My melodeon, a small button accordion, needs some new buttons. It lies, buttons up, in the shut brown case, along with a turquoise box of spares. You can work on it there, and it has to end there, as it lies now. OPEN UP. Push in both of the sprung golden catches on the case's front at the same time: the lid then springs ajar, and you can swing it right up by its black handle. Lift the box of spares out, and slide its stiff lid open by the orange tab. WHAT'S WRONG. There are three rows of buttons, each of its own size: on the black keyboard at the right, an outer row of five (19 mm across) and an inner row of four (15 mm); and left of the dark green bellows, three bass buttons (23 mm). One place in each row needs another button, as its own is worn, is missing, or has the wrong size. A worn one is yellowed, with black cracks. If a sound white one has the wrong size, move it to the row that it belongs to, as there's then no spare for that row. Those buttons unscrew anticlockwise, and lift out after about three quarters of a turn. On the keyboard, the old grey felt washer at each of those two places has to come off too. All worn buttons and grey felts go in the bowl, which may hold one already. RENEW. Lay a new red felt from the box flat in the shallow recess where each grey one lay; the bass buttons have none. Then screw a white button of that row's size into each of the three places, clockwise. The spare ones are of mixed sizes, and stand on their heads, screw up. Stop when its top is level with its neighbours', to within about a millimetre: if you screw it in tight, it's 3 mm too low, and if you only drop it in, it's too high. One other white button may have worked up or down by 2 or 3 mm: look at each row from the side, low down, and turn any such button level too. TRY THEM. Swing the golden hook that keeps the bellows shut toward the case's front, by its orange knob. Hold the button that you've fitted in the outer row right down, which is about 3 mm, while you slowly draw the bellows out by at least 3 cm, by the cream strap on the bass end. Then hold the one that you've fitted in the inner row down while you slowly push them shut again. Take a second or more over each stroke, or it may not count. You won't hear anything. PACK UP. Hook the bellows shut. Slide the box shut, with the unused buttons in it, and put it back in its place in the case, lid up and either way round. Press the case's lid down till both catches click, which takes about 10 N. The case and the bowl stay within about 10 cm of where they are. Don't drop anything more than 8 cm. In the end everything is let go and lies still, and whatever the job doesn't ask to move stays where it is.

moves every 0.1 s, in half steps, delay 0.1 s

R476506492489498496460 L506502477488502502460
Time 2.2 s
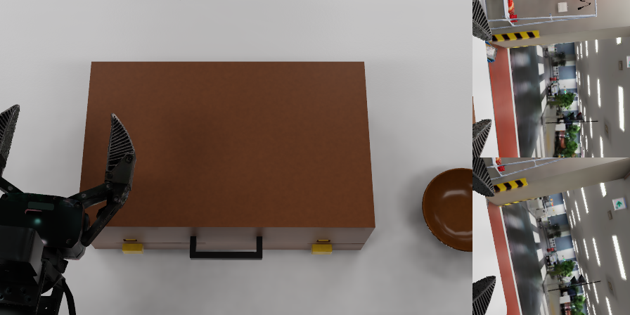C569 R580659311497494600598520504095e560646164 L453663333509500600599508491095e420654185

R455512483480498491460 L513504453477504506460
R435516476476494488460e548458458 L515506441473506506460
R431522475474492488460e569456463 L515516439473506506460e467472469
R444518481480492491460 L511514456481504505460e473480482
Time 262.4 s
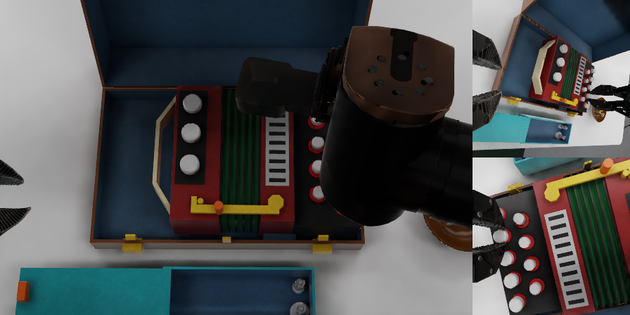C569 R528698319500600500529500596018e580618271 L440677307570568522529500404029e366592221

R502502500500514500490
R502502498500516500490e470576462
R502500498502518498490e463586457
R501506494500522498490e461580460
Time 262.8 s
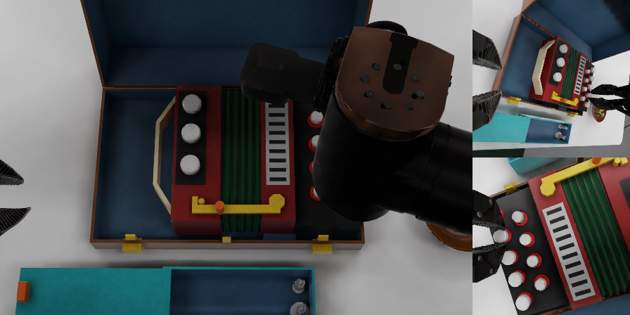C569 R528698320499600500533501594018e578622270 L440677307570568522529500404029e366592221

R501506492500518500514e471554472
R501506492500510500510e485528484
R499504494498504500508
R499502496
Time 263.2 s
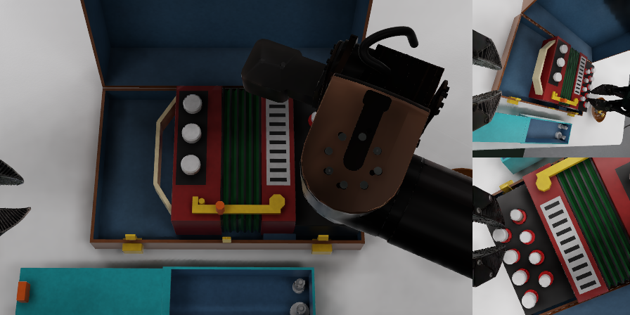C569 R528698319500600501540499591025e574631265 L440677307570568522529500404029e366592221

R499502496
R499502496
R499502496
R499490496
R499480496
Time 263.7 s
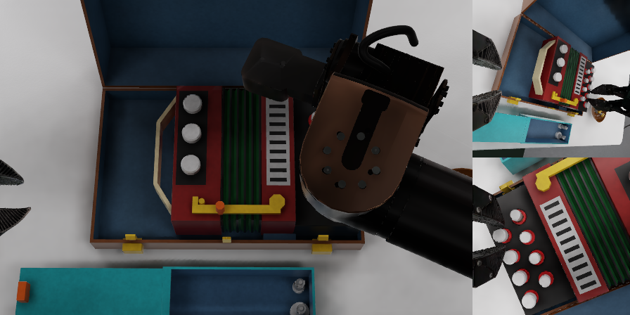C569 R528698319500600500541500591026e574631265 L440677307570568522529500404029e366592221

R502474502499496504500
R503480506
R501488508
R499494506
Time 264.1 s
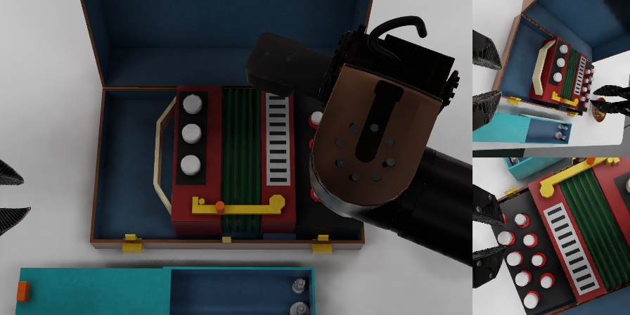C569 R528695318498600498539502592027e575629266 L440677307570568522529500404029e366592221

R499494506
R501494506
R501494506
R501496504
R501496504
hold
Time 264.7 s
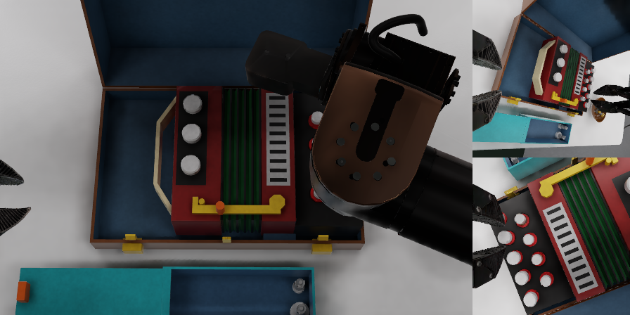C569 R528695319498600499539502592027e576629266 L440677307570568522529500404029e366592221

hold
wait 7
R500500500500496498500
R498498500502490498500
R500496498502478498500
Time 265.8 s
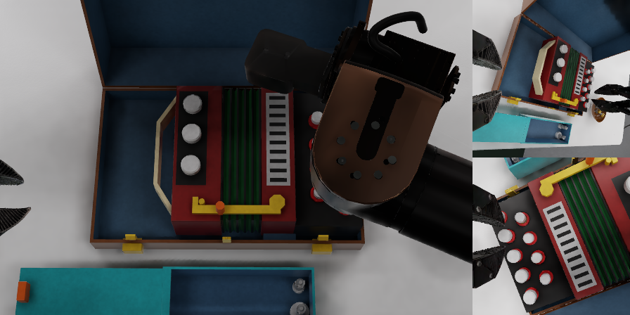C569 R528694319498600499537501593027e576628267 L440677307570568522529500404029e366592221

R500496498502468498500e529482502
R500496498500466498500e531476505
R500488502502464498500
R500494500502474498500
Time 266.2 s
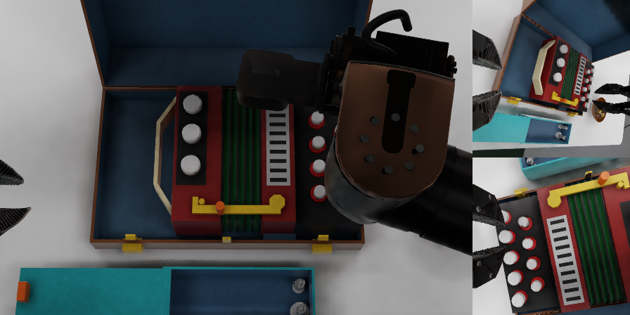C569 R528693319500600500513500599027e581626267 L440677307570568522529500404029e366592221

R500498498502484500500
R500500500500490500500e511484506
Re507484507
R503496504
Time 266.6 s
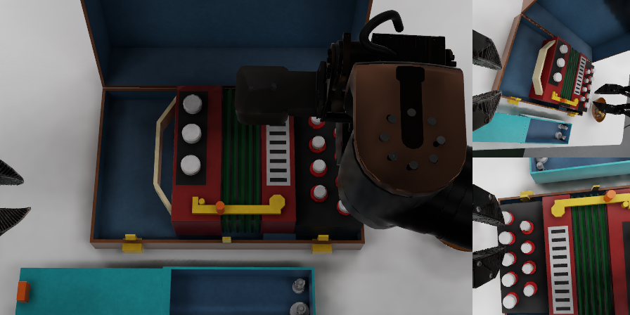C569 R528693319500600500506500600027e583624267 L440677307570568522529500404029e366592221

hold
hold
R500504498
R500502498
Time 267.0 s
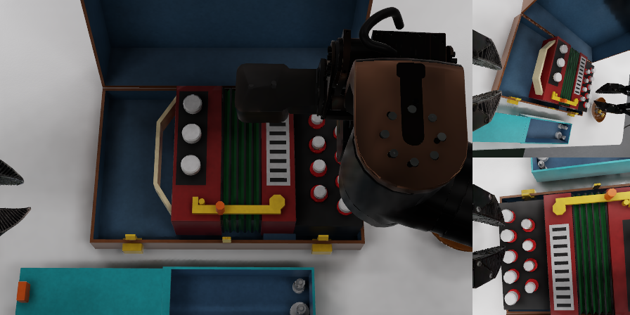C569 R528692319500600500505500600027e584623267 L440677307570568522529500404029e366592221

hold
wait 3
R500500500502464500500
R500500500502428500500
R504500499500416500500
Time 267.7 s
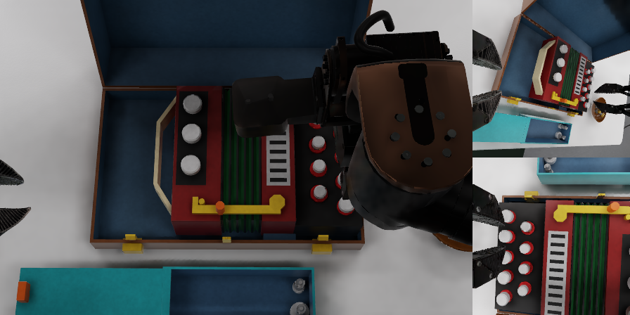C569 R528693318500600500479500598027e587621266 L440677307570568522529500404029e366592221

R505496503500414500500e544458497
R507496507500414500500e535454505
R511496508502414498500
R511500506502416498500
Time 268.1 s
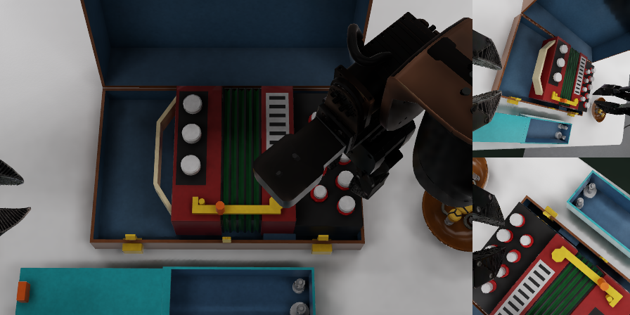C569 R527692318499600500429500571027e593615266 L440677307570568522529500404029e366592221

R509500505500416500500
R509500505500416500500
R507498507502416498500
R505498507502452498500
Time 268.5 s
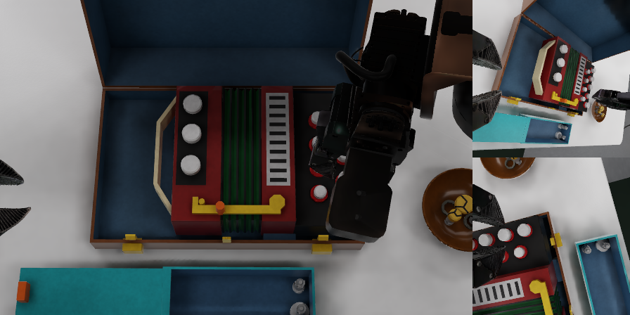C569 R528693318499600500400499507027e592609269 L440677307570568522529500404029e366592221

R503498508500488498500
R503500504
hold
hold
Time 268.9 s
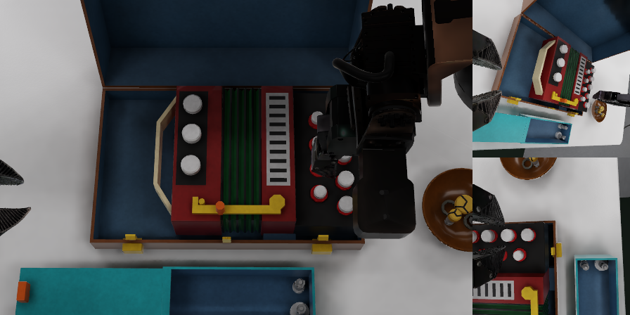C569 R528692319500600500400500502027e590607271 L440677307570568522529500404029e366592221

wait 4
R502502500
R502504500
R502510500
R502516500
R500518498
R500516498
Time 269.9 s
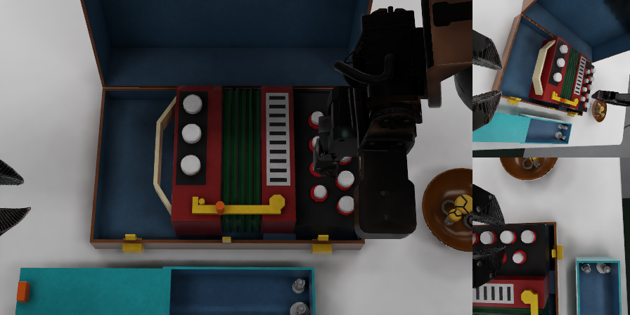C569 R529694319500600500400500502027e590608271 L440677307570568522529500404029e366592221

R500516498
R500514498
R500514498
R500514498
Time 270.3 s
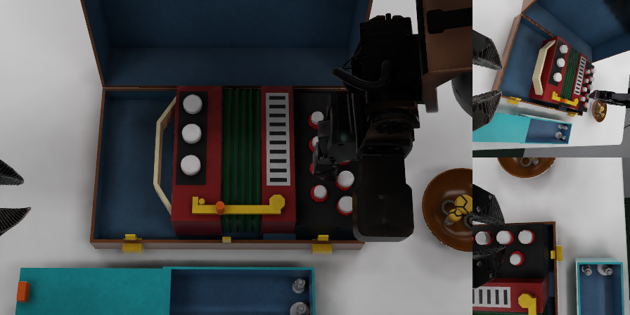C569 R529697320500600500400500502027e589609271 L440677307570568522529500404029e366592221

R500510498500500500481
R500504498500500500481
R498500500500500502486
R500502500500500500491
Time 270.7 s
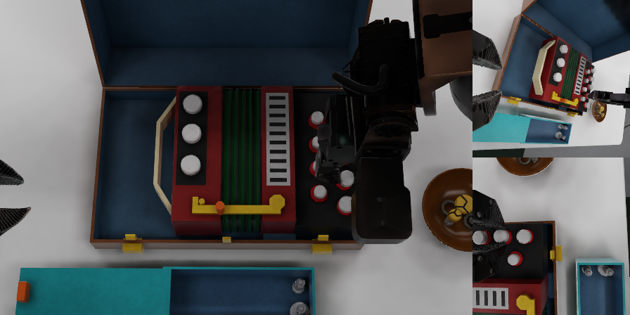C569 R528698319500600500400500502018e589609271 L440677307570568522529500404029e366592221

R500502500500500500491
R500500500500500500491
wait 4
R500502500500524500490
R500502498500548500490
R500500498500554500490
R500498498500552502490
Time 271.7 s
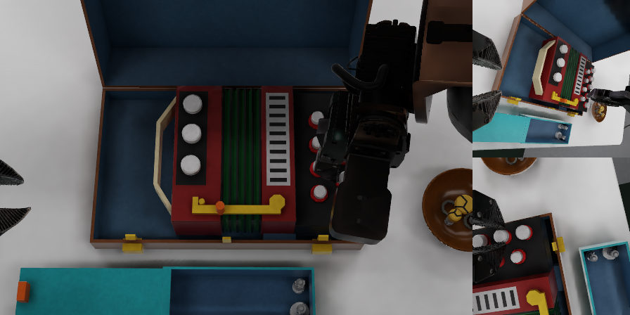C569 R528698319500600500404500528018e592612268 L440677307570568522529500404029e366592221

R500498498500552502490
R500498498500552500490
R500498498500552500490
R500500498500552500490
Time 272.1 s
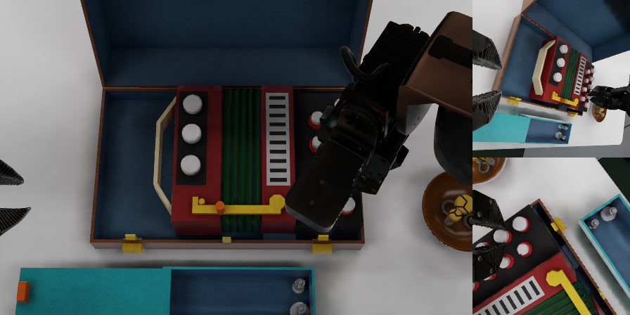C569 R528698319500600500422500562018e593616265 L440677307570568522529500404029e366592221

R500500498500552500490
R500500498500552500490
R500500498500552500490
R500500498500554500490
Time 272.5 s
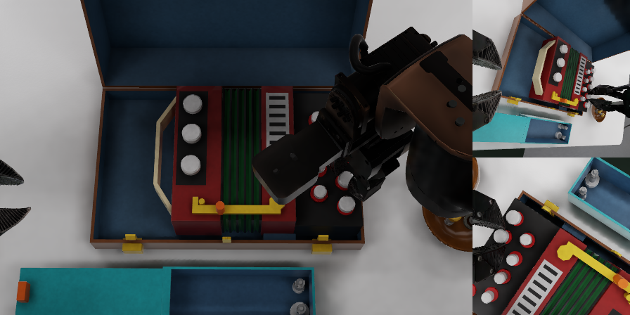C569 R528698319500600500447500585018e592620264 L440677307570568522529500404029e366592221

R500500498500554500490
R500500498500554500490
R498502498500556500490
R498502498500558500490
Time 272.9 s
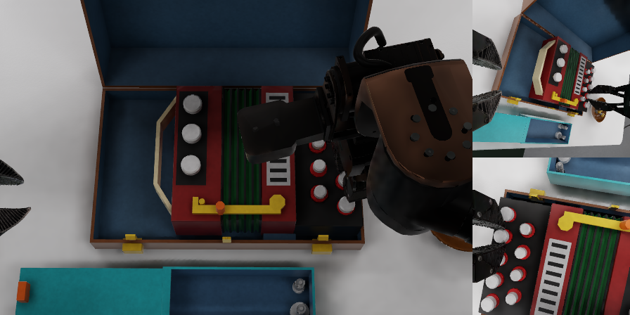C569 R528698319500600501490499599018e586624265 L440677307570568522529500404029e366592221

R498502498500534500514
R498502498498508500510
R500502498498500500508
hold
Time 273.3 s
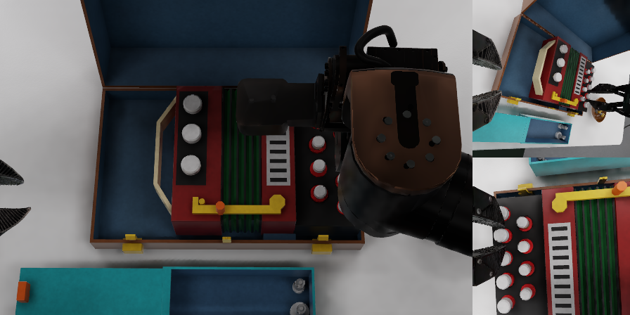C569 R528698319500600501504499600024e583625266 L440677307570568522529500404029e366592221

R499502496
R499502496
R499490496
R499480496
R500472498
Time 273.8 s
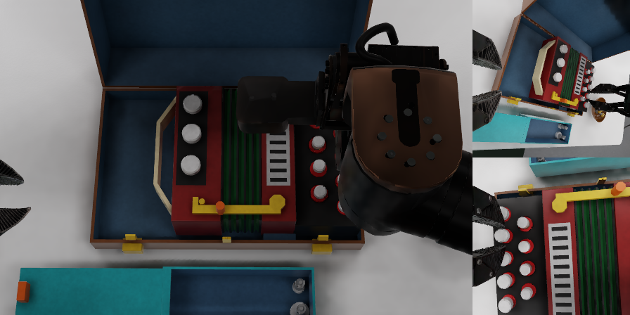C569 R528697319500600500505500600025e583625266 L440677307570568522529500404029e366592221

R500470500e510470515
R499478504e508476511
R501488508
R500498502
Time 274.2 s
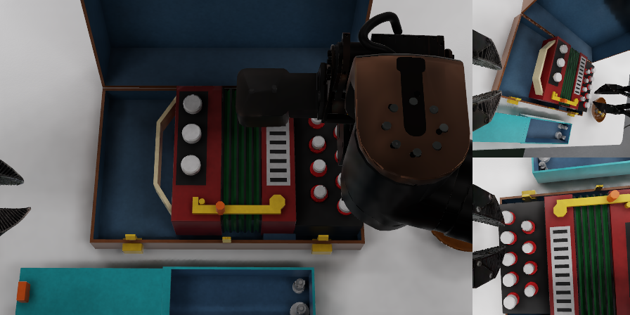C569 R528693319500600500504500600027e584621268 L440677307570568522529500404029e366592221

R500498502
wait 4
R475488496501500508492
R451480488503502516492
R432480482501502522493
R427484477502502524500
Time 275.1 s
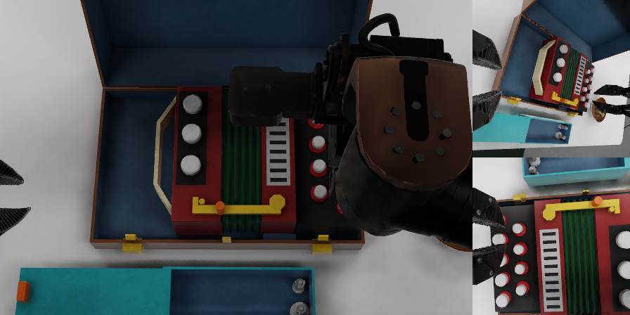C569 R522691317494600501505499600021e583623267 L440677307570568522529500404029e366592221

R434486480501504522500
R434488478499502520500
R430490479500502522500
R432490478501502522500
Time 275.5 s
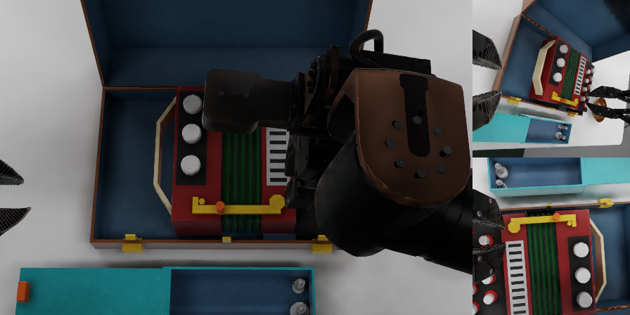C569 R507688313477597503507499600019e580629265 L440677307570568522529500404029e366592221

R455494483500502514500
R464498488500502510500
R464498492500502512500
R464500490500502512500
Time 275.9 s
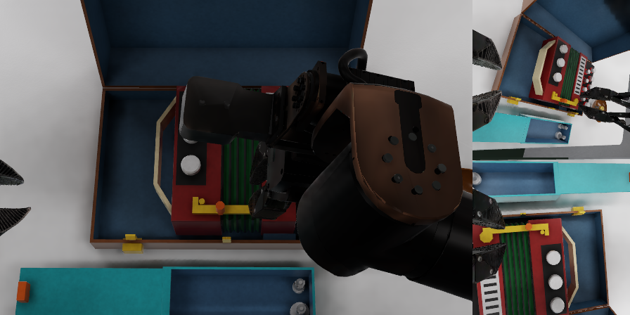C569 R499687311468595504508499600019e577633262 L440677307570568522529500404029e366592221

R472500490499502508500
R476500492499500506500
R481498495499500506500
R483498495499500506500
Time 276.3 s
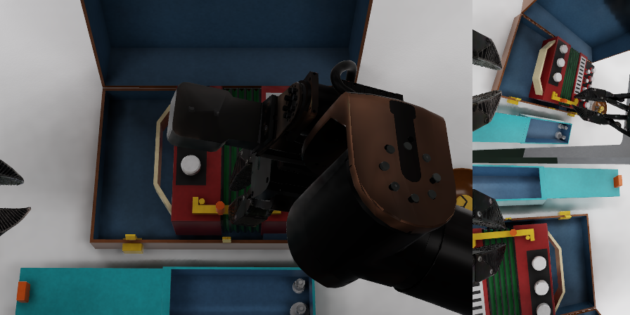C569 R494687309464593504509500600019e575636260 L440677307570568522529500404029e366592221

R483500495501502506500
R483500495501502506500e488520486
R483500495
R489500494
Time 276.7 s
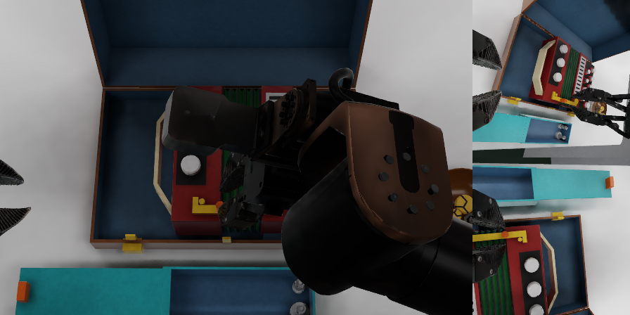C569 R492687309461592505509499600019e574639258 L440677307570568522529500404029e366592221

hold
hold
hold
R500506500
R500512500
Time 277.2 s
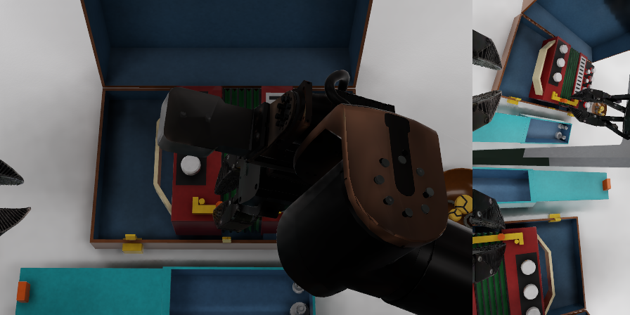C569 R491687308460592504509499600019e573640258 L440677307570568522529500404029e366592221

R500522500
R500526500
R500522498
R499516496
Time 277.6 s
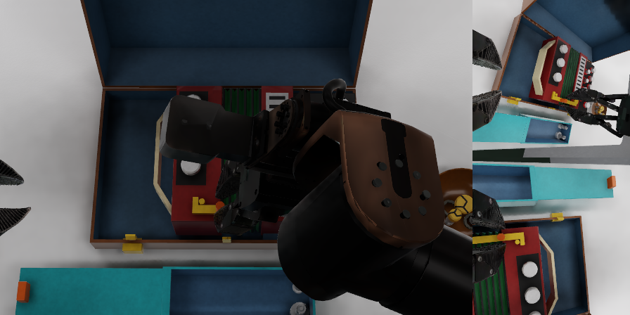C569 R491691308461592504509499600019e573641256 L440677307570568522529500404029e366592221

R501508492
R504504487
R505500483
R507500481e507512481
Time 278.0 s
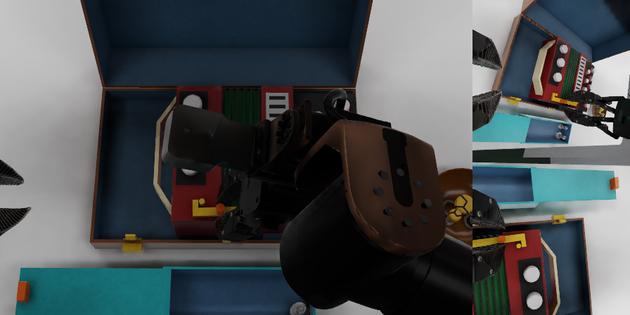C569 R491692306460592505510499600019e573642254 L440677307570568522529500404029e366592221

R507502481e505514481
R503504479
R502500486
R502500489
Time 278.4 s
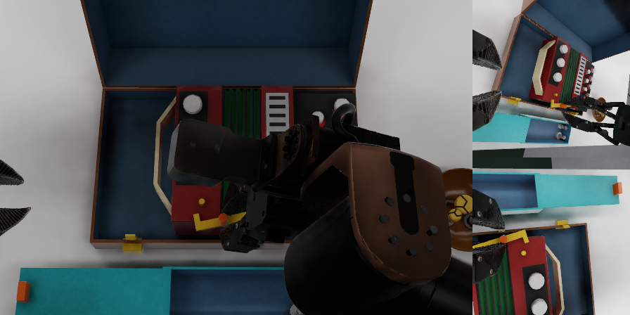C569 R493692304460592505510499600019e574644252 L440677307570568522529500404029e366592221

R499496496
R496494499
R494484501
R495474505
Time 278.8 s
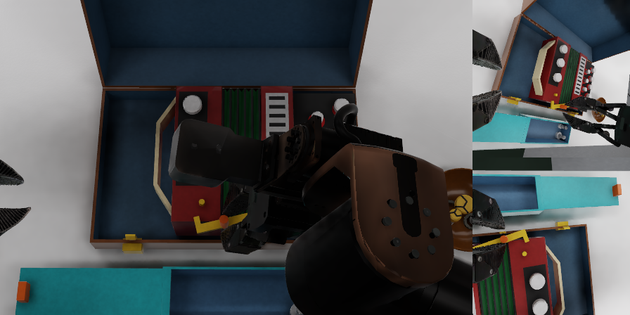C569 R493691303460592504510499599019e574643252 L440677307570568522529500404029e366592221

R495474505
R496480503e497498505
R498490498e497504496
R497498496
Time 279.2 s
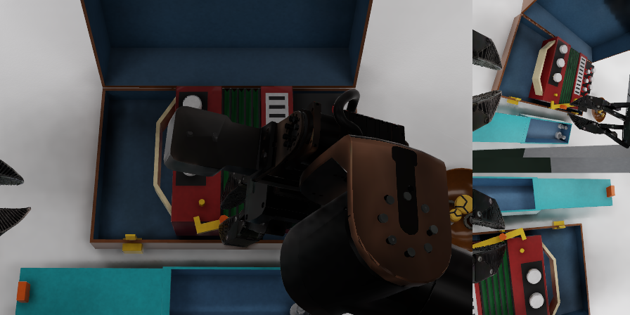C569 R492687304461592504510499600019e574642255 L440677307570568522529500404029e366592221

hold
hold
hold
hold
R522498511498506500481 L514500510489488506482
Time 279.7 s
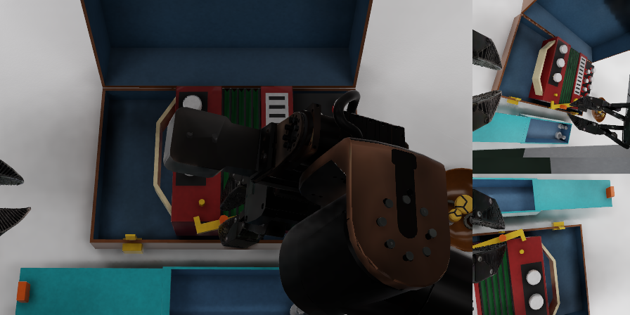C569 R492687304461592504510500600019e574642254 L440677307570568522529500404029e367592222

R546500523498512498481 L527502518480476511482
R566502530499518494487 L542494520483478511486
R570504529497518492500 L535496517487482510494
R563502528499516494500 L527498514489484510500
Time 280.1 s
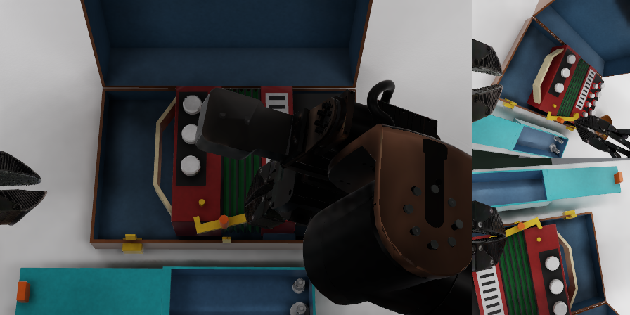C569 R503687308463593506519501598000e578641254 L445679310560576523546490412012e368592229

R566502532499518494500 L529498518489482510500
R570506531499520494500 L531500519487478510500
R554506524499514496500 L527498514491484508500
R535504517500510498500 L525500518491480508500
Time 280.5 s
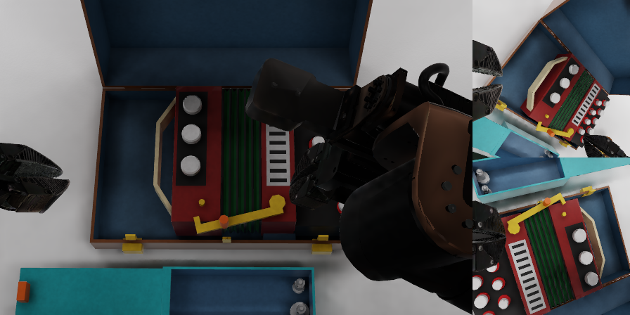C569 R515688314467594510530500595000e582639253 L450679313552582524559487420012e371591239

R526504512500508498500 L528506522487472510500
R526506512500508498500 L536504525488470512500
R524510510500506498500 L534506525488468512500
R526512510499508496500 L534508523488468512500
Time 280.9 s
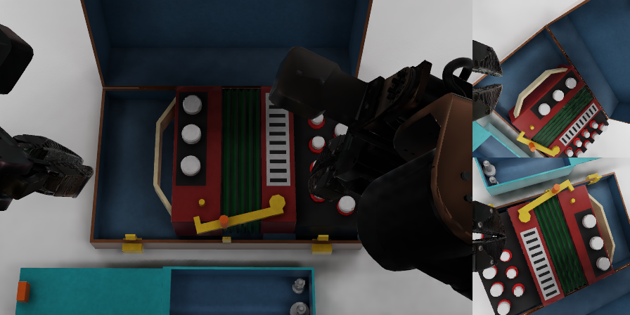C569 R518688316468594511534500594000e584639253 L455680316540587527575485435012e376591248

R530514511499510496500 L534510523490468512500
R530512513500508498500 L536512523492468511500e540522548
R528512512498508498500 L534516521492466511500e539526544
R524510508500508498500 L537518518493466509500
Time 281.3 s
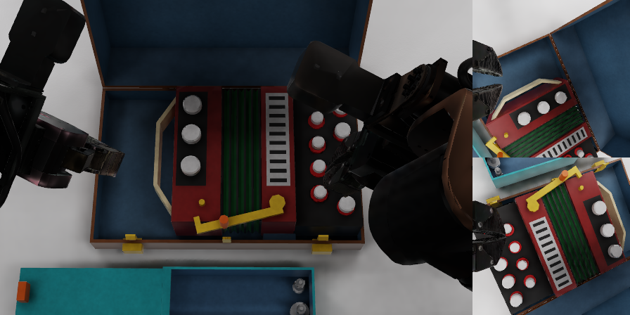C569 R523690318470595512538500592000e585639251 L462682321525592529590489457012e383594259

R521508507500506498500 L535518519493466509500
R513506504 L521512507495482505500
R511504504 L517514507499484504500
R511504504500502498500 L516516512499478506500
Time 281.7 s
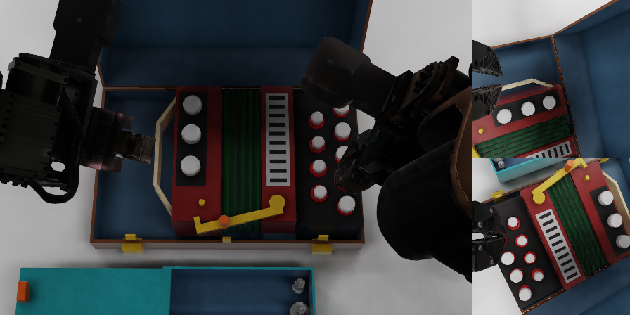C569 R526691319471595513541500591000e586639251 L467685324514594530597493476012e390597266

R511504504 L523518504497480507500
R509504505 L512510502499488504500
R507502503 L508510501498490502500
R504502501 L506514501498488502500
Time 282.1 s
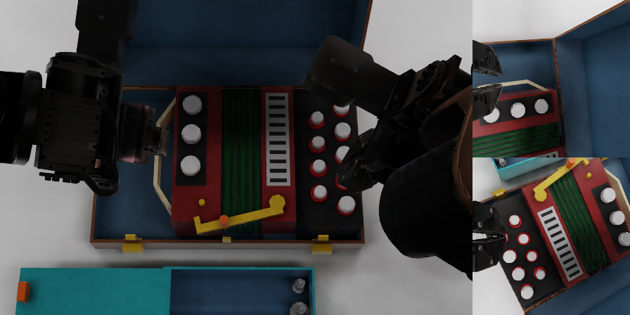C569 R527692319472595513542500591000e586639251 L469687326507595530599497488012e394600269

R504502501 L508516501501488504500
L508516501501486504500
L510516498499488504500
L508512497498492502500
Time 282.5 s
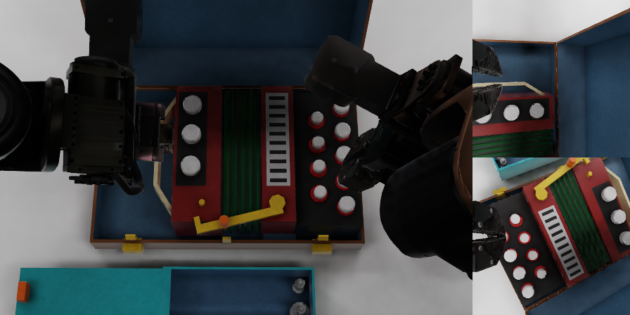C569 R527692319472595513542500591000e586639251 L470689327501595531600499498012e397602270

L504506499
hold
hold
hold
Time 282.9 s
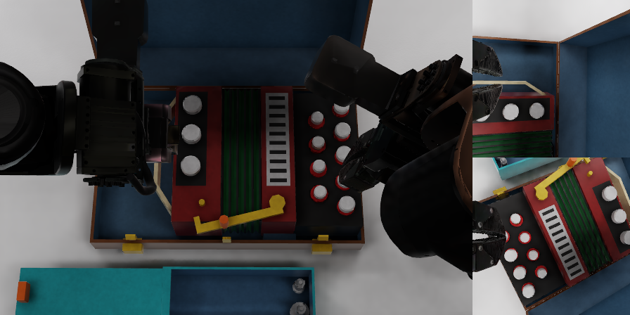C569 R527692319472595513542500591000e586639251 L471690327500595531600500500012e398603271

hold
R500504500 L502506498
R500508500 L504510497
R498512498 L504516497
R498512498 L506520499
R498508498 L504514499
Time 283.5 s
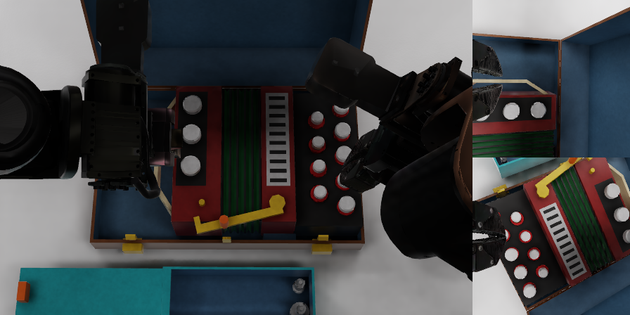C569 R528694320473595513542499591000e586640250 L472693326500595531600500501012e399604271

R498506498 L502514498
R496506499 L500514500
R496506499 L500516498
R498506498 L500512500
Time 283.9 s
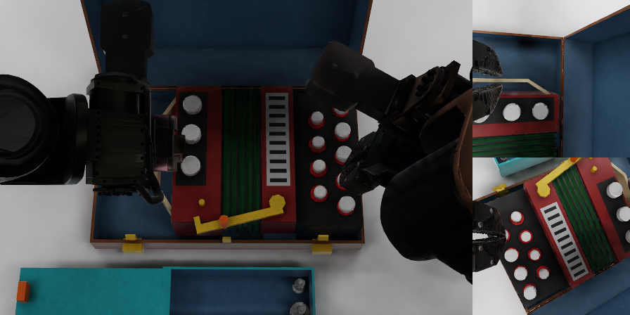C569 R528695319473595513542500591000e585641249 L472696326500595530600500501012e399605271

R498508498e488514490 L500512502
R498510498e488514490 L500510502
R495512495 L498508500
R497508496 L500506498
